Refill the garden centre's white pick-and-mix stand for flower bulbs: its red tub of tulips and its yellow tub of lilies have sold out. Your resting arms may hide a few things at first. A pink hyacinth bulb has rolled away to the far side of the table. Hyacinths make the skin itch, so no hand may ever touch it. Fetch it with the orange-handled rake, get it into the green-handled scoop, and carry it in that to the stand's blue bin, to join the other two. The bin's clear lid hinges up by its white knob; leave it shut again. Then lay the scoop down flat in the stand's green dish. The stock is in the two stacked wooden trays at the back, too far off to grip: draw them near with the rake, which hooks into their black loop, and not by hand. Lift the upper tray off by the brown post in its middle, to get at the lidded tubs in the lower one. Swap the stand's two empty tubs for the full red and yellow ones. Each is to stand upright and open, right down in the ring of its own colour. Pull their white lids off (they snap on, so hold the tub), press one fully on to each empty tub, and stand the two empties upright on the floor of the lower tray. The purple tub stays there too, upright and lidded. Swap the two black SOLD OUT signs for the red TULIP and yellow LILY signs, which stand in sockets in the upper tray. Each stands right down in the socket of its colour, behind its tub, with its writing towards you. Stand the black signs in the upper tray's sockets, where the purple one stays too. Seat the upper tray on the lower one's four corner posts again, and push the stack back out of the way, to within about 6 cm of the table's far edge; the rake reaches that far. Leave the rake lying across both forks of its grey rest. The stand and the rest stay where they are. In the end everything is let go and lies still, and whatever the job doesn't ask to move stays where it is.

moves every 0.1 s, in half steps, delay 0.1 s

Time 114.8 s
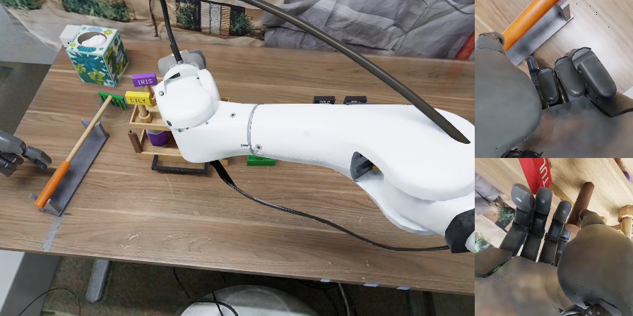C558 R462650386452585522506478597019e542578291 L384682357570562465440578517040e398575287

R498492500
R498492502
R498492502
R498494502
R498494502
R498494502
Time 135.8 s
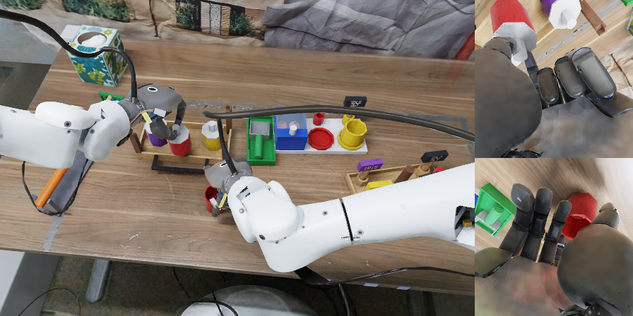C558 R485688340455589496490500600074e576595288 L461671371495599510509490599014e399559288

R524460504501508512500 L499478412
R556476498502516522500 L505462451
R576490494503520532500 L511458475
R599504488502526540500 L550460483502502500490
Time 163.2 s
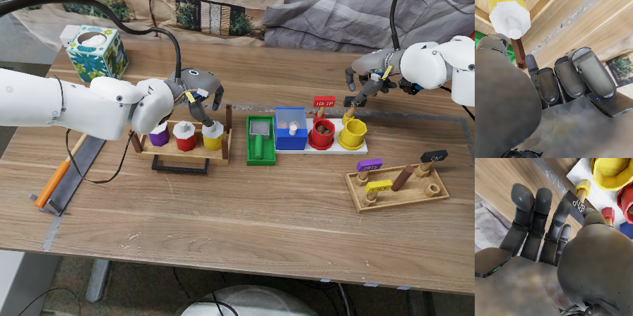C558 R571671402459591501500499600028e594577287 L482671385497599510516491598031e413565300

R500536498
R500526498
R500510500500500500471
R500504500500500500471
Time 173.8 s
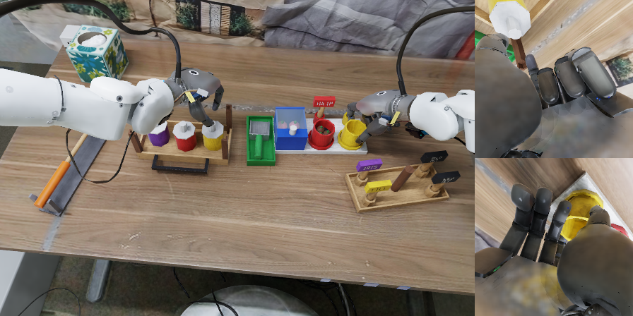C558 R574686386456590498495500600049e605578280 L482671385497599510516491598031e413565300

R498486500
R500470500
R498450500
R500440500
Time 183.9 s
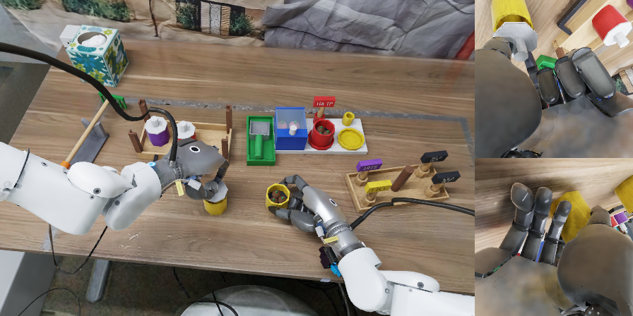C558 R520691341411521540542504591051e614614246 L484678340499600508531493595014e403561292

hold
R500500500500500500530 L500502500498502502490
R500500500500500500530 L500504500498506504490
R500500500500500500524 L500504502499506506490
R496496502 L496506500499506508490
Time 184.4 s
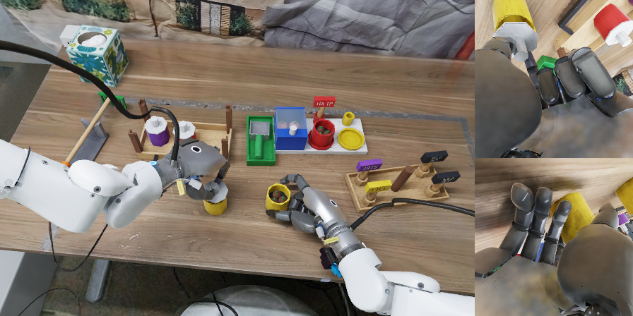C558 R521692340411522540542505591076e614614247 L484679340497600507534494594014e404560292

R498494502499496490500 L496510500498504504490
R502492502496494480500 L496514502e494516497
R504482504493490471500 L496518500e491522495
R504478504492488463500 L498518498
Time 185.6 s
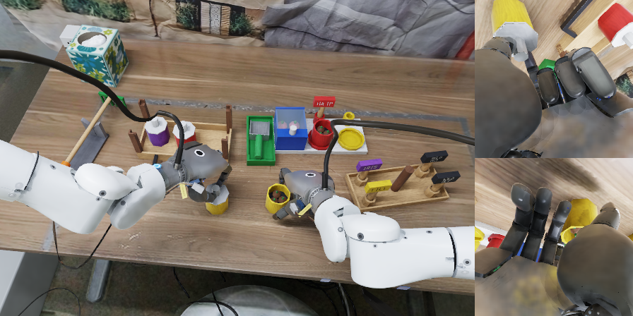C558 R522691340447584511521500598076e603598274 L485683340497600508536494593014e404564293

R491490513498492478500 L492488497e487494489
R493492511501494486500 L496474498
R496496504499496494460 L502452502
R498498502500498498460 L500442502
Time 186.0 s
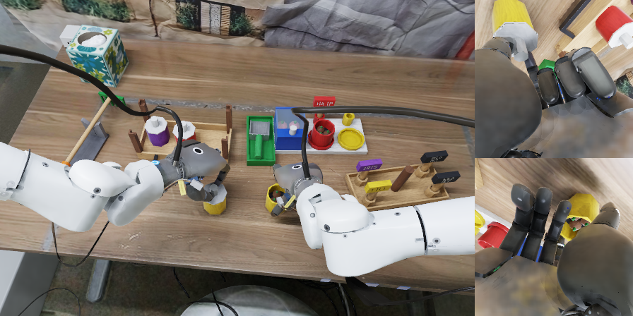C558 R521690341456590507517500599054e596593281 L484678340496600506535496593014e401560290

R498498504500500500460 L499414508
R498498502500500500460 L498390516502498500490
R498498502500500500460 L499382546504494500490e469454455
R498498500500500500460 L497390567502492500490e478468464
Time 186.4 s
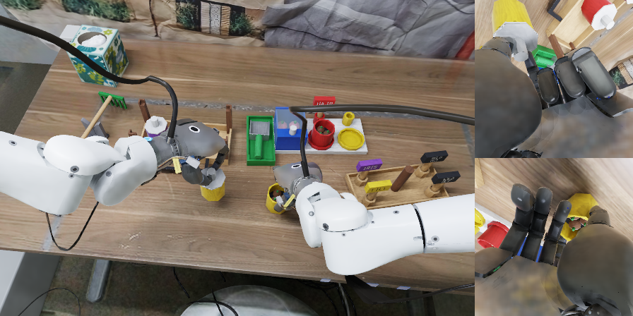C558 R522690341456590507517500598049e596593282 L483661343495600506534496594014e398551285

L498410595502488498490
L496424617504486500490
L491442626504486502490
Re497488506 L493450623504486500490
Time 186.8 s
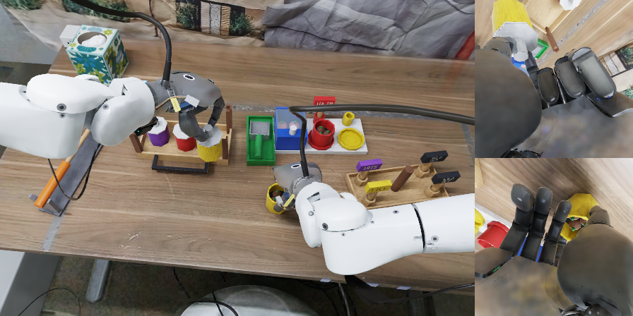C558 R521690341456590507517500598049e596592282 L482646362495600505525496597014e399547285

Re497486508 L493480609502488500490
R500498504 L494506593502490500490
L496554561500492502490e530544539
L496584541500494502490
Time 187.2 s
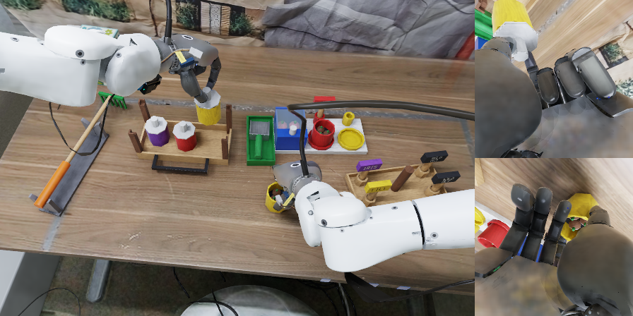C558 R521689342456590508517500599049e595591283 L481645379494600506518495598014e405549292

L499612514
L500618504
L500598498
Re495484509 L500572498
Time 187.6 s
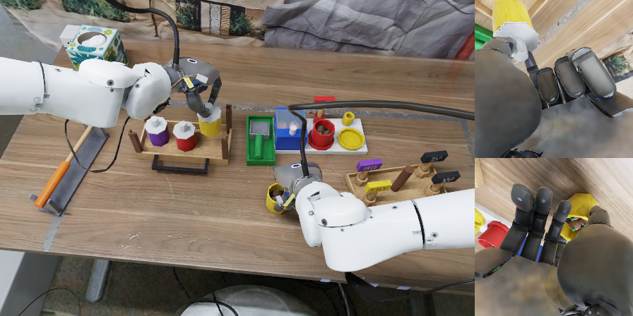C558 R522690341456590507517500598049e595591283 L481668382494600505516496599014e410560298

Re493484509 L500538502
L502522502
L502508502
L504502502
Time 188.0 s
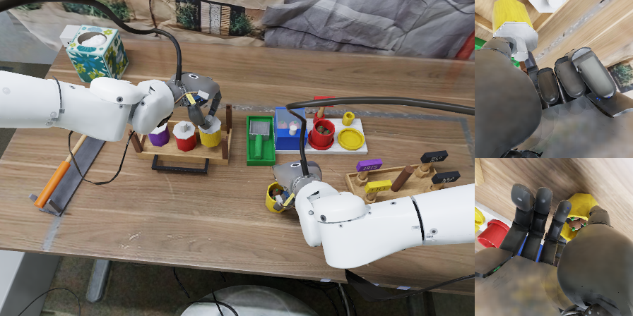C558 R521689342456590508517500599049e595589284 L480673382494600505516496599014e412565299

hold
hold
hold
hold
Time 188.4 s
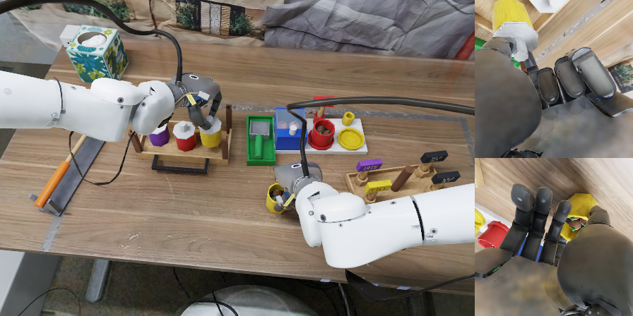C558 R522690341456590507517500598049e595589284 L481673383494600505516496599014e412565299

hold
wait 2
R502486502 L500514502
R504470504 L500530502
R525456524502496502490 L500542500496500500490
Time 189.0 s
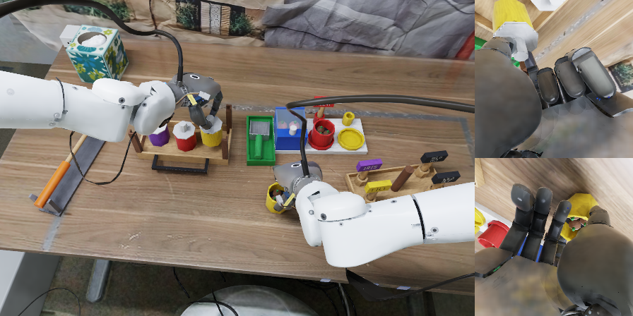C558 R522688341456590507517501599049e596586284 L481675383494600506516495599014e413567300

R545450542502494502490 L500544498
R575450563502494498490 L500532500
R588450571502492498490 L498522498
R599448580502492498490 L498510498
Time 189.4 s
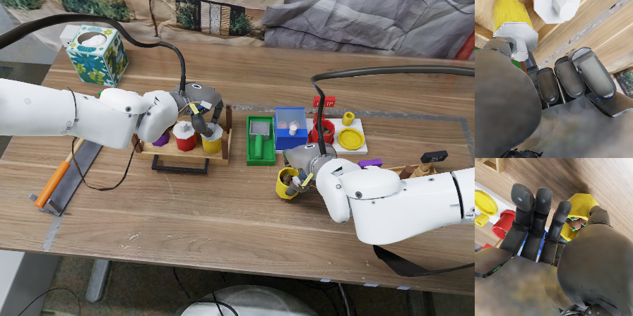C558 R529680349455589504511501599049e602576282 L481681383494600504516497599014e415570301

R603448582502494498490 L498506496
R601448582502494498490 L498506496
R601448580502494498490 L498506496
R601450578502494498490 L498506496
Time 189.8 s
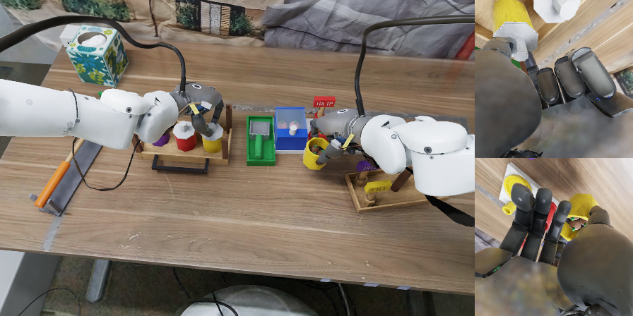C558 R546671363455589501504501600049e610564277 L481681383494600505516496599014e415571301

R599450578502492498490 L498506496
R596460576502492500490 L498504496
R594470577502494500490 L498504496
R581504560 L498504496
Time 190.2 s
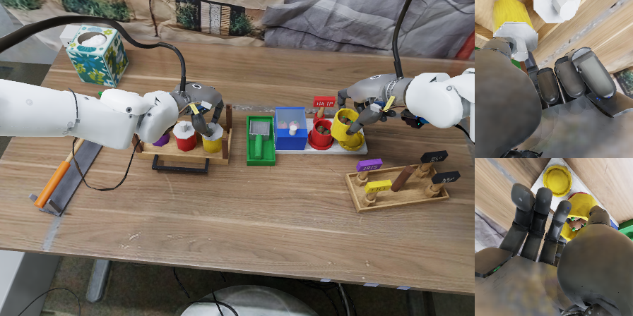C558 R565662379455589498496500600049e613561275 L481681384494600505516496599014e415571301

R561530548502498498490 L498504496
R531570525 L498504496
R519594512 L498504496
R506588499 L498504496
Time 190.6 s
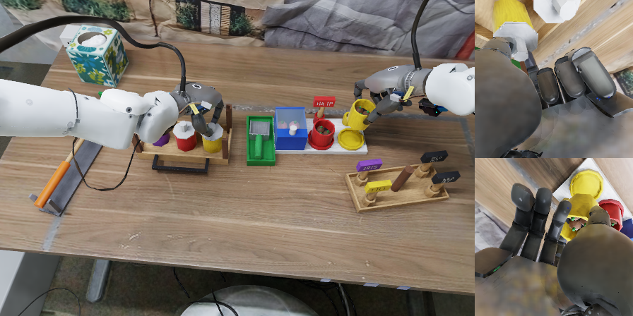C558 R573669386455589499495498600049e610566277 L481681383494600505516496599014e415571301

R504570496 L498504496
R500540498 L498504496
R500524498 L498504496
R498510500 L498504496
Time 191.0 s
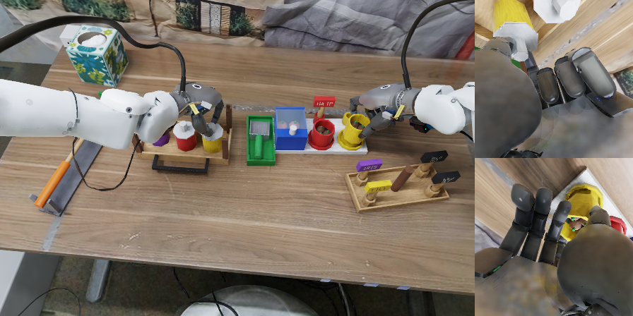C558 R574681386456590498495499600049e607573280 L481681383494600505516496599014e415571301

L498504496
L498504496
L498504496
L498504496
L498504496
L498504496
L498504496
R498504500498498500490 L498504496
R498508498 L498504496
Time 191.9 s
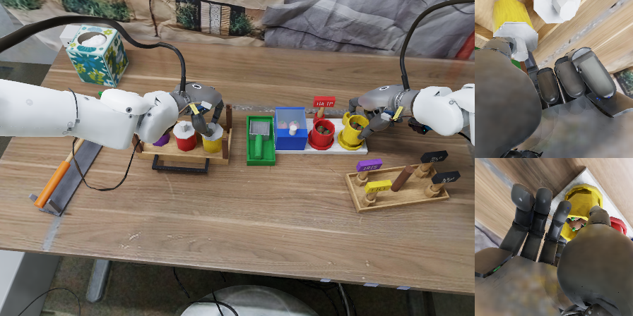C558 R573681386455590498495500600049e606574280 L481681383494600505516496599014e415571301

R500510500 L498504496
R500510498 L498504496
R500508500 L498504496
R500506500 L498504496
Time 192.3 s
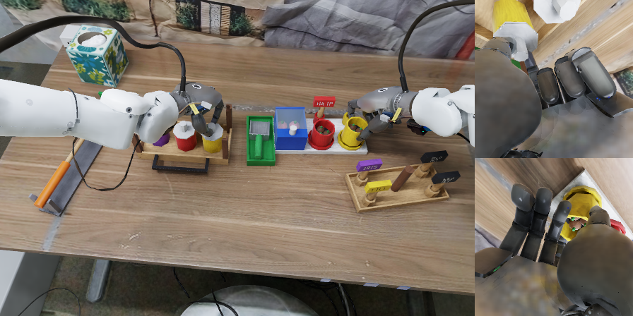C558 R573683386455589497494500600049e606575280 L481681383494600505516496599014e415571301

R500506500 L498504496
R500508500 L498504496
R500508500 L498504496
R500510498 L498504496
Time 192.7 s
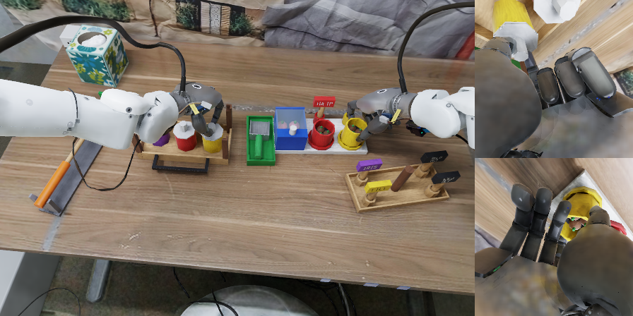C558 R573684386455589497494500600049e605576281 L481681383494600505516496599014e415571301

R500510498 L498504496
R500512498 L498504496
R500508498 L498504496
R500504498 L498504496
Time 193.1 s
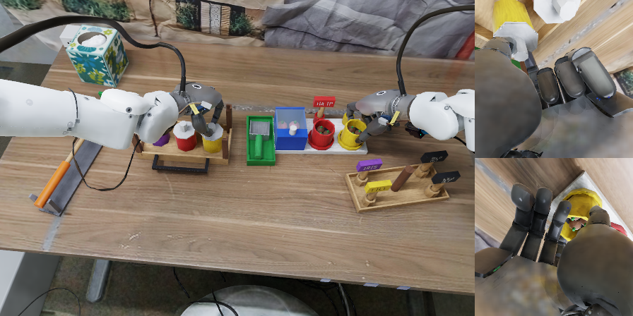C558 R573686386455589497494500600049e605577281 L481681383494600505516496599014e415571301

L498504496
L498504496
L498504496
L498504496
L498504496
L498504496
R500502500500500500531 L498504496500500500521
R500502500500500500531 L498504496500500500521
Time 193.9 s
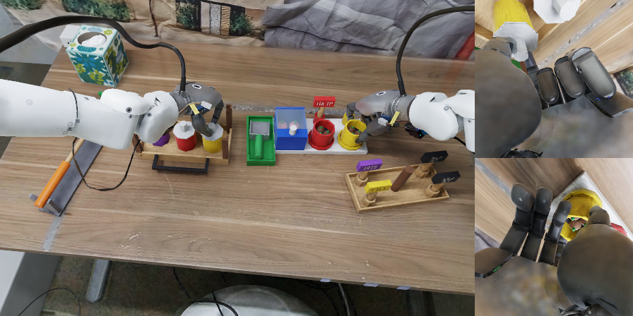C558 R573686386455589497494500600049e605577281 L481681384494600505516496599015e415571301

R500502500500500500525 L498504496498500500515
R500498502500500500505
hold
hold
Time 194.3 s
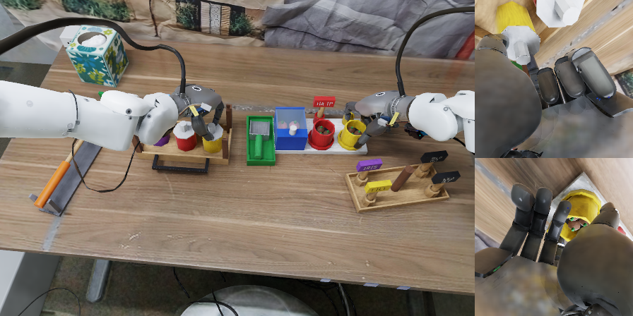C558 R573686386455589497494500600075e605577281 L481682383494600504516497599030e415571301

hold
R500484500 L500480502
R500470500 L500462502
R502446502 L502440502
R504432502 L502430500
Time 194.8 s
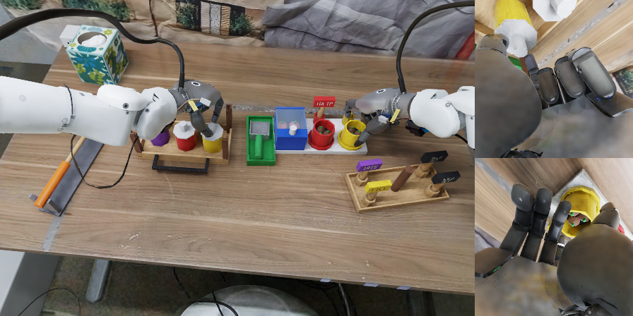C558 R573681385456589496494501600075e607574280 L481676383494600504516497599030e413567300

R503436486502498500500 L481438496496492496500
R503448468502496500500 L463452490491486495500
R507470429500490498484 L420472480481470492500
R508482403500486498484 L394480471474458487500
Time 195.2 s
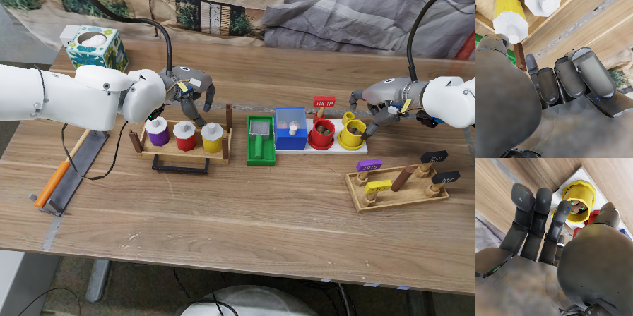C558 R573671379457590496490500599068e614566273 L473667380498600496505505600030e406561294

R506494381500482498478 L372486469470452485500e429500435
R505500373500482498487 L372490465470452483500e435506432
R504502379500484500484e557502406 L374488469470450483506
R503500389500486500490e549510407 L374488471470450483506
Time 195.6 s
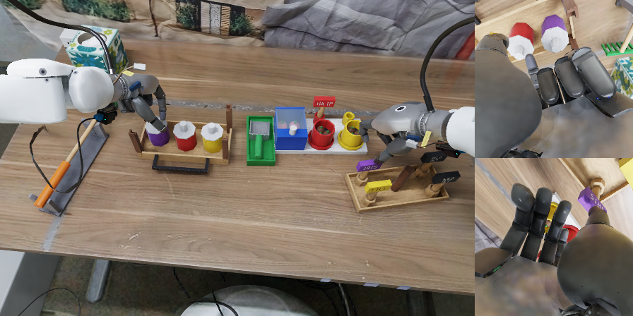C558 R574671359460591491478500598042e623562261 L451665374512597477477525594031e395561284

R500500418498490502491 L369488473470450483500
R498498442498492502500 L363490474470450485500
R501498468 L365490474470450485500
R500498480 L365490474470450485500
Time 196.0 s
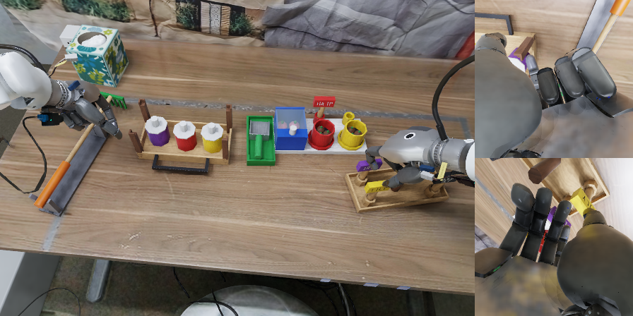C558 R575672344461591488471501596030e629563249 L426664366534587463452549572035e389561275

R499498490 L363492474470448485500
L361492474470448485500
Re497484508 L371510475472454487505
Re495482511 L381528476475458491505
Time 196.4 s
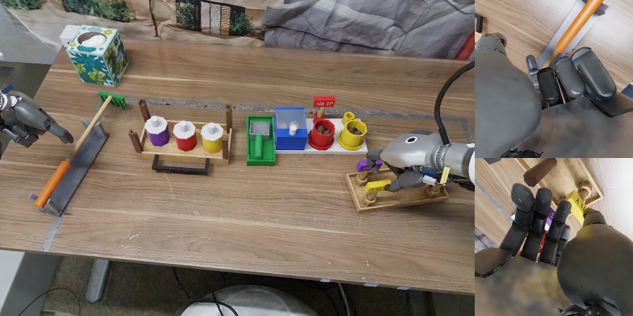C558 R574671342460591487471501596030e630563247 L400663360557573461439569540036e388562273

L416560483481470494500
L438580488488480497500
L469580489492490499500
L481568492496496500500
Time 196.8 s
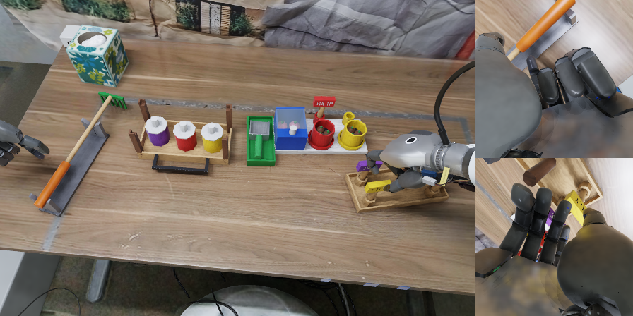C558 R574671342461591487471501596030e630561248 L386674357568565465438576520039e391568279

L494542499
Re495484511 L498526498
Re495484511 L500512500
L500506502
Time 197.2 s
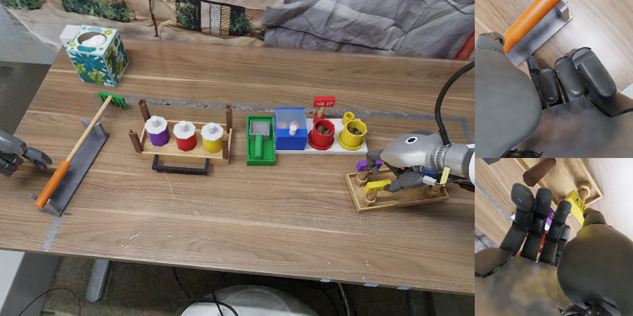C558 R574671342460591488471501596030e629560249 L385681356568564465438576518039e394574282

hold
hold
hold
hold
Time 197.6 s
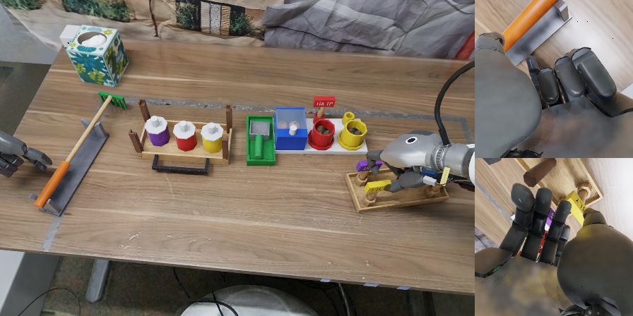C558 R575672342461591487471501596030e629560249 L384682356568565465437576518039e394574282

hold
hold
hold
R500514502
R500528502502498500500
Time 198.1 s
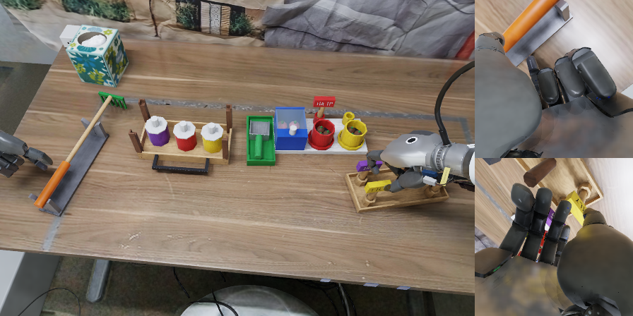C558 R575672343460591488471500596030e629560250 L385682356568565465437576518039e394574282

R500540498
R500544496
R500534498
R500524498
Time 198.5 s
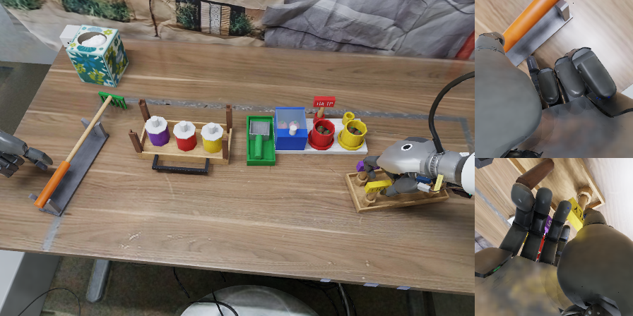C558 R575679342461591488470500596030e628562253 L385682357568565465437576518039e394574282

R500510498500500500470
R498504498500500500470
R498500500500500502491
R498500498500500502491
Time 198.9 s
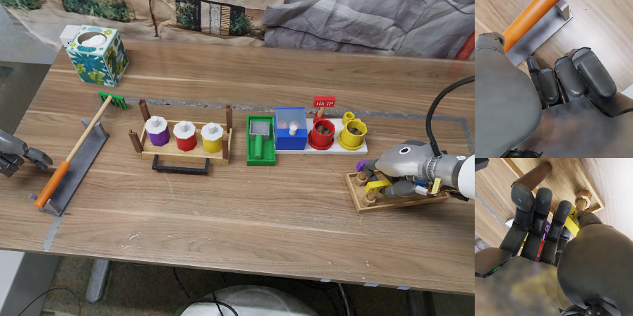C558 R575680343461591488471500596011e627563254 L385682357568565465437576518039e394574282

R498500498500500500491
R498494500
R498488502
R500474504
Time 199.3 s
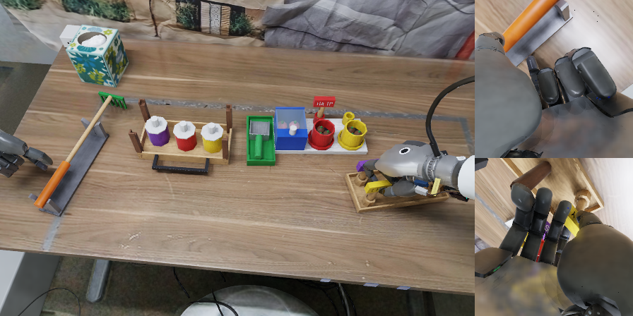C558 R575680342461591488471500596011e628562253 L385682357568565465437576518039e394574282

R498462502
R498454500
R498452500
R498426502
